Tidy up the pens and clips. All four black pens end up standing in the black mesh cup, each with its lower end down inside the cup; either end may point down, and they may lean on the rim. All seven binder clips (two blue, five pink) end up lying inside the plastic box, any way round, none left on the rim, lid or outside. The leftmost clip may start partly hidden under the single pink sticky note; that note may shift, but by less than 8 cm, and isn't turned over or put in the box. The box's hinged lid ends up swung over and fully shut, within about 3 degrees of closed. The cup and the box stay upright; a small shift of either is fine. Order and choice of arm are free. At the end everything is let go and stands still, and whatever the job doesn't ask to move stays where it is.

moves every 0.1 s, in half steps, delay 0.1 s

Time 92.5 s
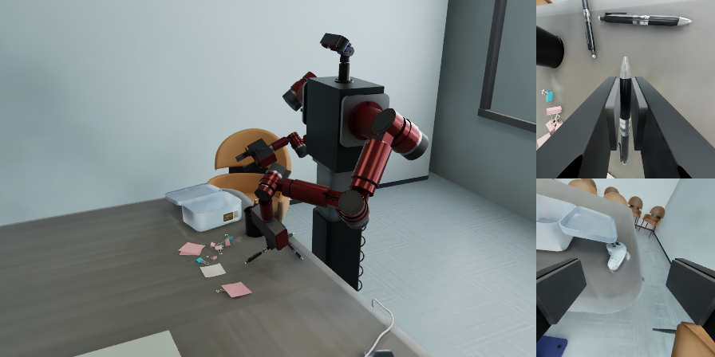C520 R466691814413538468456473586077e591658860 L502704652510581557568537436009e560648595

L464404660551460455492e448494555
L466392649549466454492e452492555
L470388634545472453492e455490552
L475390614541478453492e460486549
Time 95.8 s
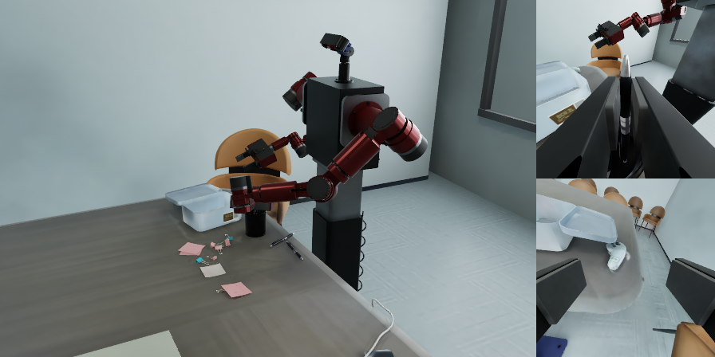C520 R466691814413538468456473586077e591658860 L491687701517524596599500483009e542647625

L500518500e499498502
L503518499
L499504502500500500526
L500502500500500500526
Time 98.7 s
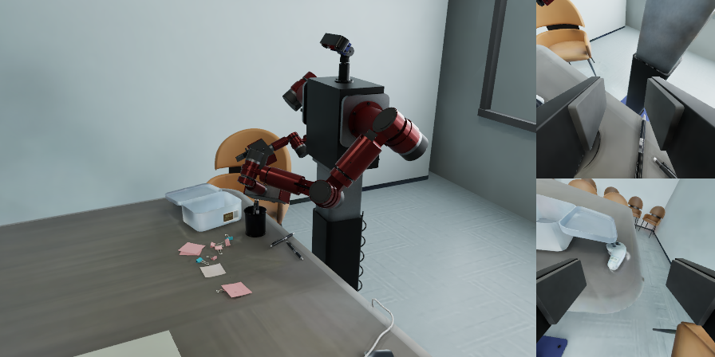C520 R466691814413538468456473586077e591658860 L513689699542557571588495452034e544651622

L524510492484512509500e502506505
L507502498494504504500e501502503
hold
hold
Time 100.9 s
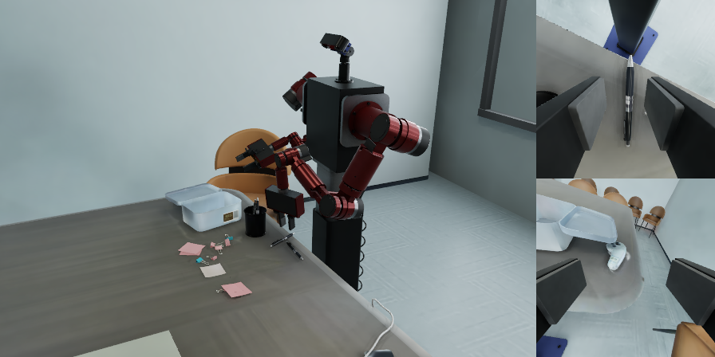C520 R466691814413538468456473586077e591658860 L518712691511598514577500436034e555668637

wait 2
L504508500
L508518501
L510522502e527524525
L510522502e532528535
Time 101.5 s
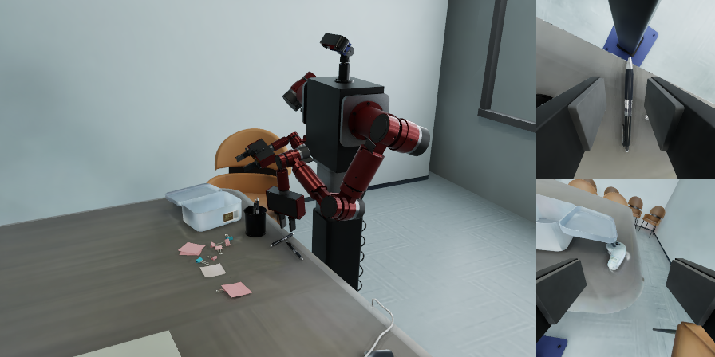C520 R466691814413538468456473586077e591658860 L519715690510599513577500436034e557670638

L512522509
L509522505501500498500
L506522502e522516527
L504520501e527520536
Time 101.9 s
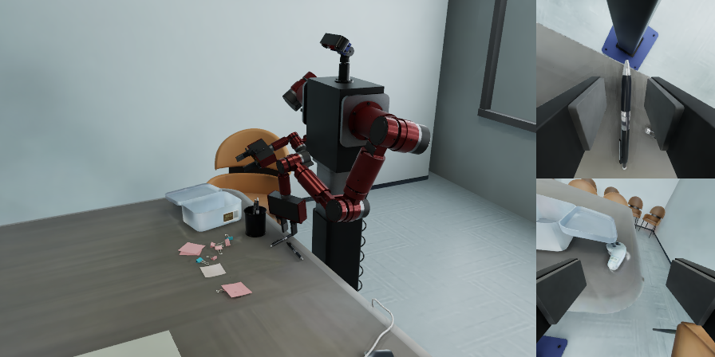C520 R466691814413538468456473586077e591658860 L521719691511599513577500436034e561673641

L507516509
L505512504
L502506501500502500466
L500502500500502500466e508504518
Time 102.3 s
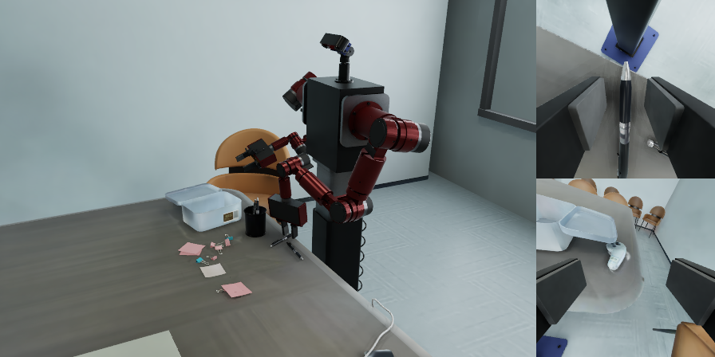C520 R466691814413538468456473586077e591658860 L521722692511598514577500436026e565676645

L500502500500500500483e508504518
L503500503501498498492
L500500500500500500492
L500500500500500500492
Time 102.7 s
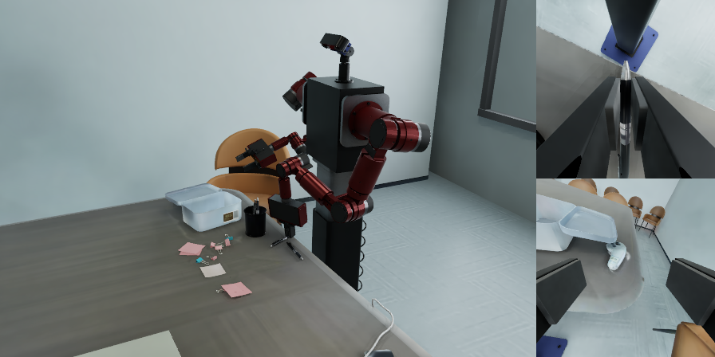C520 R466691814413538468456473586077e591658860 L522722692511598514577500436009e565676647

L501490498
L500478500
L497472501
L497472501e505500534
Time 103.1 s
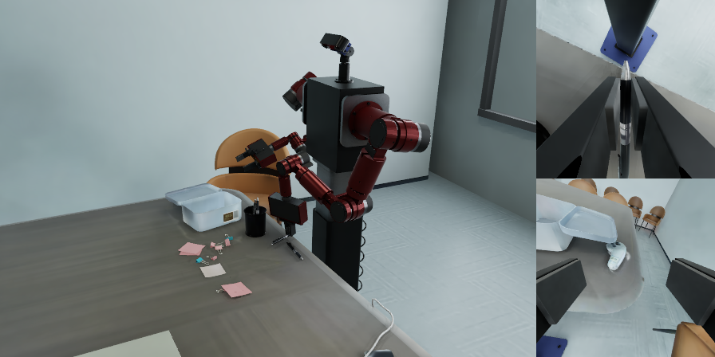C520 R466691814413538468456473586077e591658860 L522719692512598513577500436009e565676649

L497472501e507500539
L502474507
L499474502
L499472502
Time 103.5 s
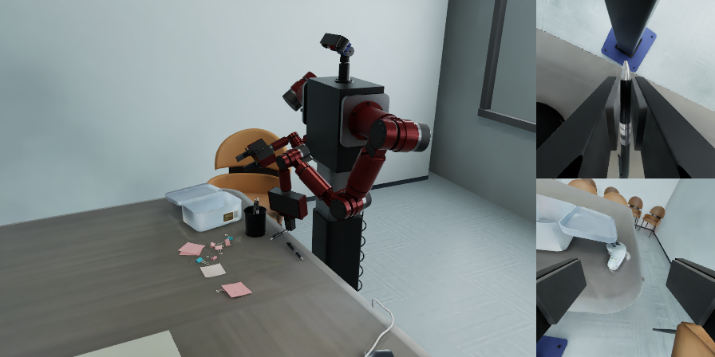C520 R466691814413538468456473586077e591658860 L522714692512598513577500436009e565675653

L497472501e497494525
L497472501e497494526
L500472504
L499472502
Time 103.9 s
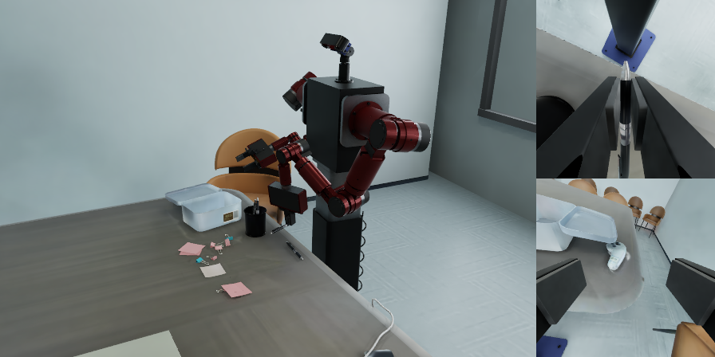C520 R466691814413538468456473586077e591658860 L522708692512598513577500436009e564674656

L499472502
L497474501
L497474501
L499472502
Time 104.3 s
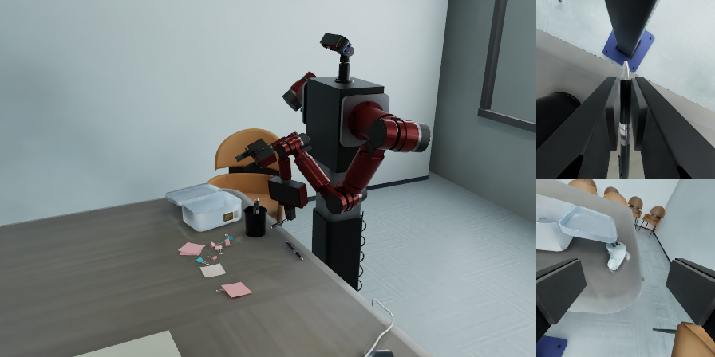C520 R466691814413538468456473586077e591658860 L522702692512598513577499436009e562672658

L499482502
L497494501
hold
hold
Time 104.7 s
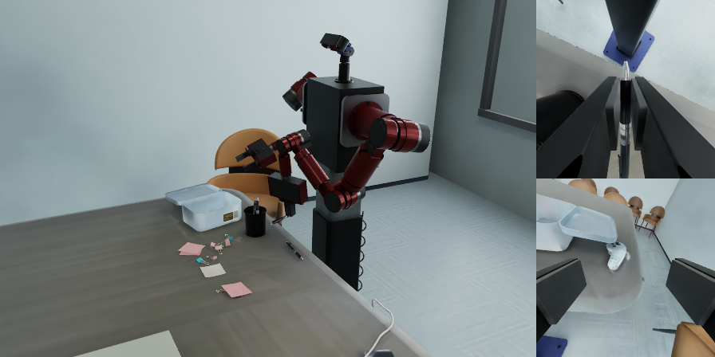C520 R466691814413538468456473586077e591658860 L521700692512598513577500436009e561671659

hold
L497500501503498499492e498498499
L492500505508494495492e493496495
L482498513517488489492e487492489
L473492520526482486492e482488485
L464482527534476483492e479484482
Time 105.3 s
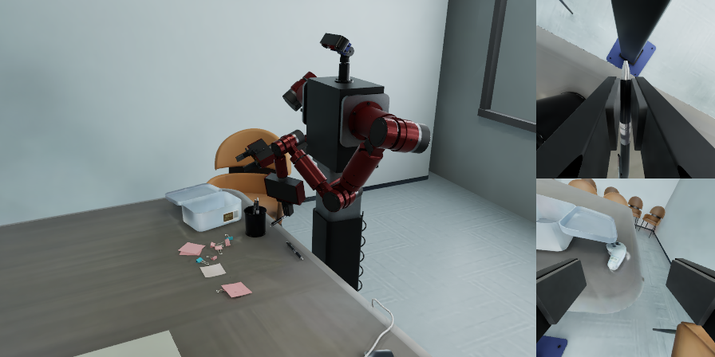C520 R466691814413538468456473586077e591658860 L519700694516596524581501441009e559670658

L456470533543472482492e476482478
L446450536550468480492e476480478
L436430536555464478492e475476480
L426410532559462479492e475474480
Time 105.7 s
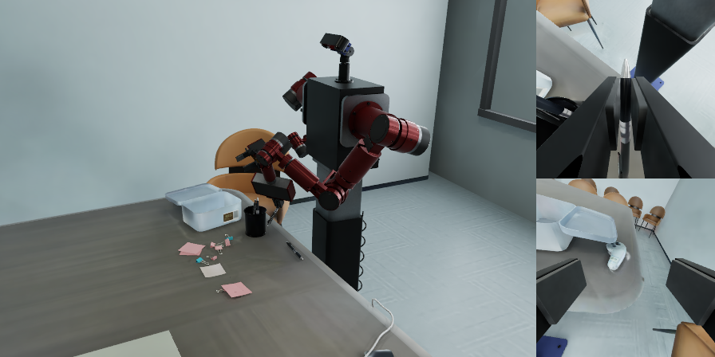C520 R466691814413538468456473586077e591658860 L507689703520575564593505465009e554665653

L423394523560464482492e478476483
L423386512559466485492e480476484
L427386501556470487492e483478487
L438398490547476490492e486480491
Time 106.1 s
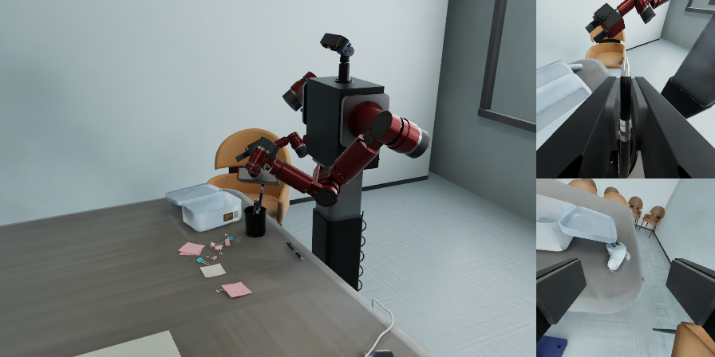C520 R466691814413538468456473586077e591658860 L493669707509542590599504489009e550661650

L451418488535482492492e489486494
L471450491521490495492e495492496
L489482494509496499492e498498499
L497496497
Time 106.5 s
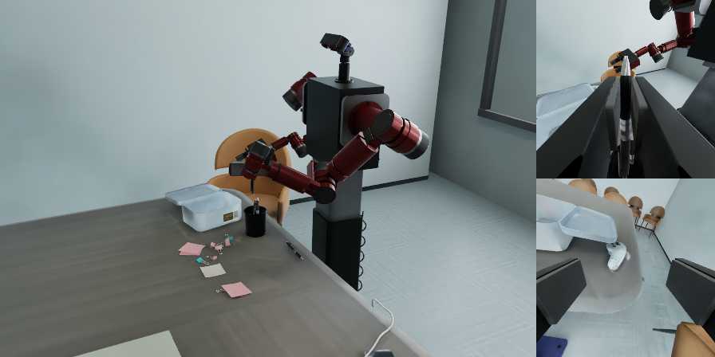C520 R466691814413538468456473586077e591658860 L485654705500521598600500500009e548658649

hold
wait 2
L500510500
L500522500
L500526500
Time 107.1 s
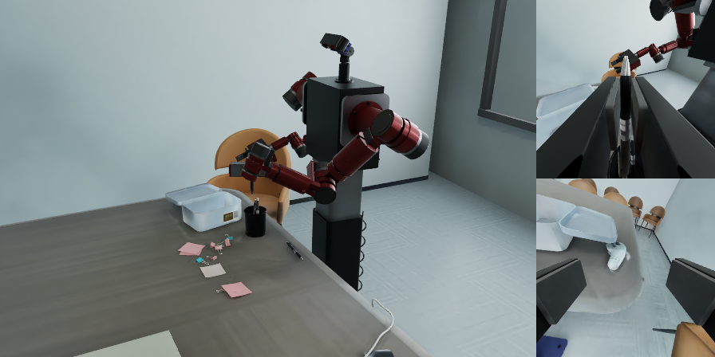C520 R466691814413538468456473586077e591658860 L485656705500520598600501500009e548659649

L500526500
L500526500e509512482
L500528500e510512480
L501530496
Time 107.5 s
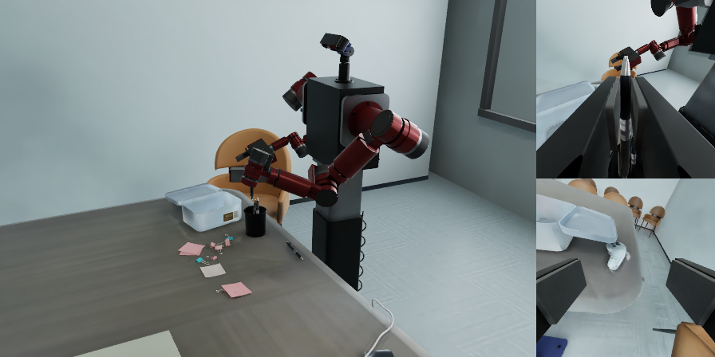C520 R466691814413538468456473586077e591658860 L485662705500520598600501500009e550661647

L503526499
L502526501
L500528500
L501528498
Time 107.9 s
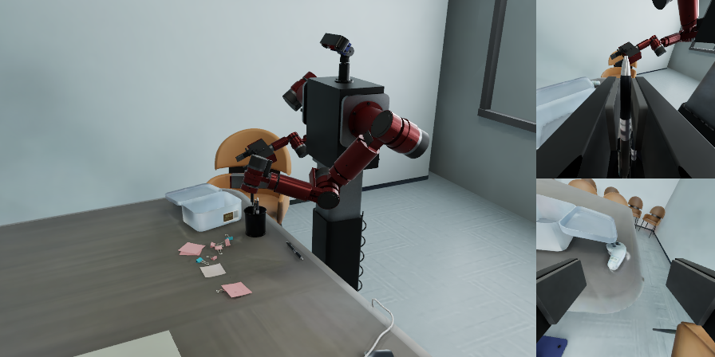C520 R466691814413538468456473586077e591658860 L485667705500520598600501500009e551662646

L501526498
L500526500
L500526500
L501526498
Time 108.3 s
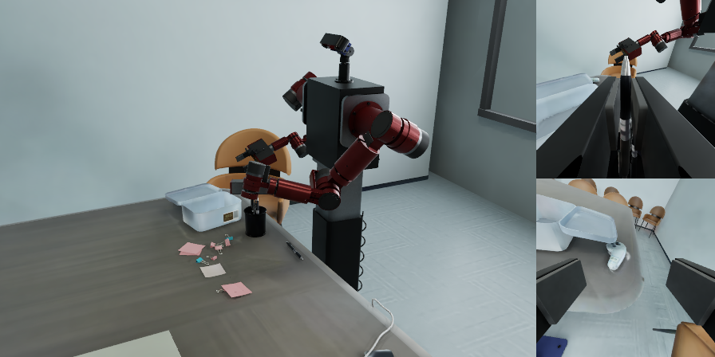C520 R466691814413538468456473586077e591658860 L485672705500520598600500500009e551663645

L501526498
L500526500
L500526500
L500526500e504506489
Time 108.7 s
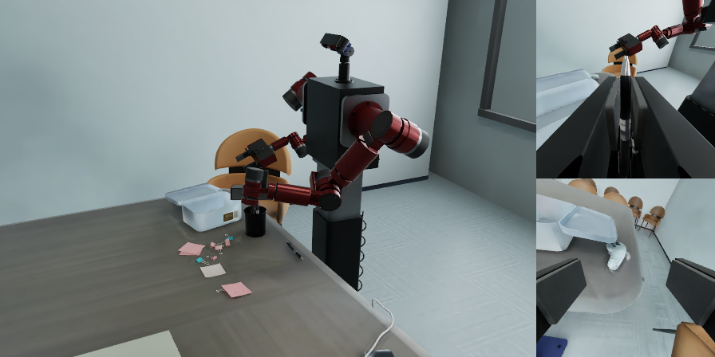C520 R466691814413538468456473586077e591658860 L485678705500520598600500500009e552663645

L501526498e504504489
L503528499
L500526500
L501526498
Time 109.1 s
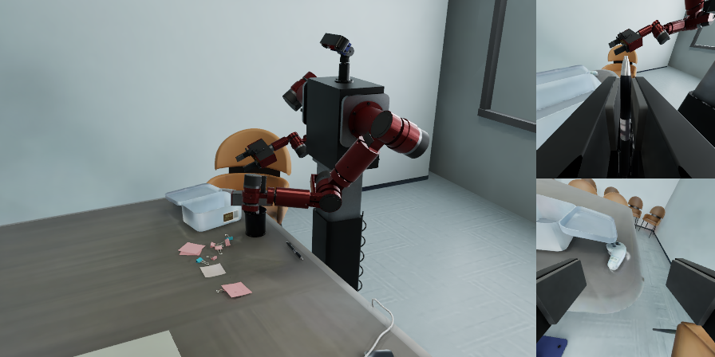C520 R466691814413538468456473586077e591658860 L485684705500520598600500500009e552663643

L501524498
L500514500
L498514499
L498518499
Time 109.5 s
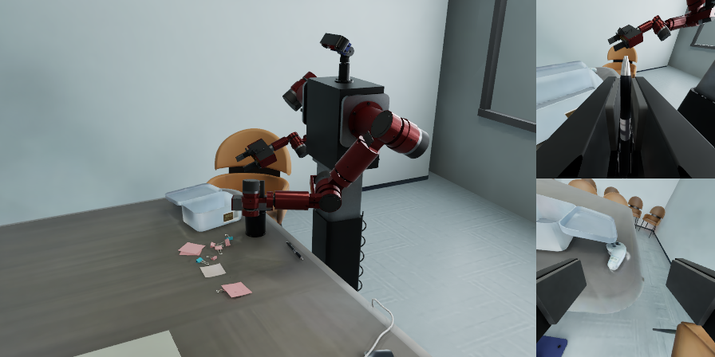C520 R466691814413538468456473586077e591658860 L485689705500520598600500500009e552663642

L501514498
L500506500500498500526
L498502499500498500526
L500500500501500498516
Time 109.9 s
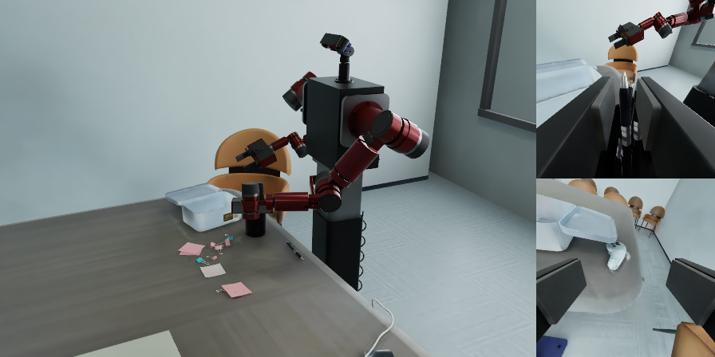C520 R466691814413538468456473586077e591658860 L485690705499521598600500501026e551663642

hold
hold
hold
L499492497
L500482494
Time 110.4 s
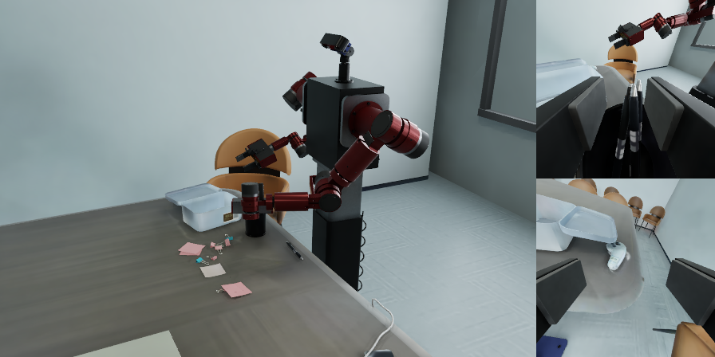C520 R466691814413538468456473586077e591658860 L485690705499520598600500501034e552663642

L500480494
L500480494
L500480494
L500480494
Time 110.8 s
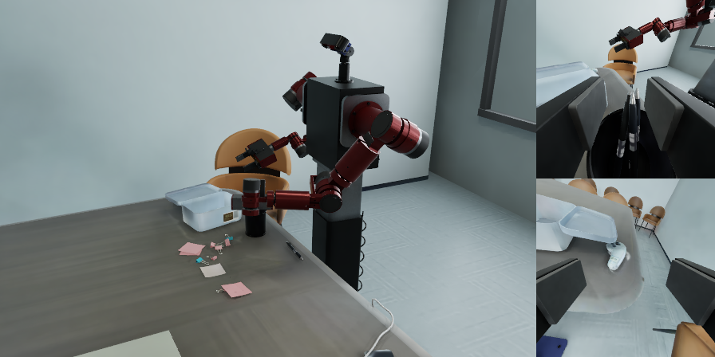C520 R466691814413538468456473586077e591658860 L485686704499520598600500501034e552663642

L500480496
L500480496
L500488496
L501498498
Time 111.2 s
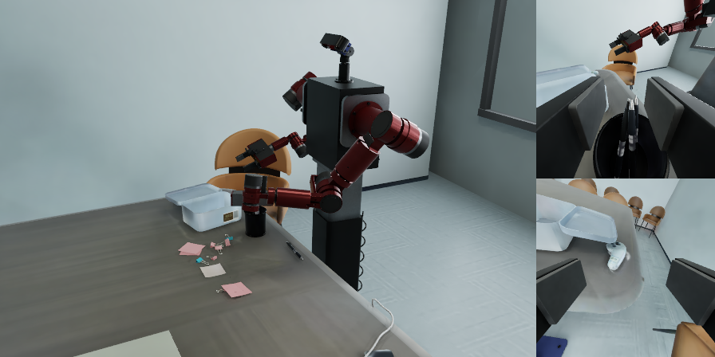C520 R466691814413538468456473586077e591658860 L485682703499520598600500501034e552664642

hold
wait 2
L506500496496502499500e501502496
L522500480487506495500e505504487
L542502462474510490500e508508477
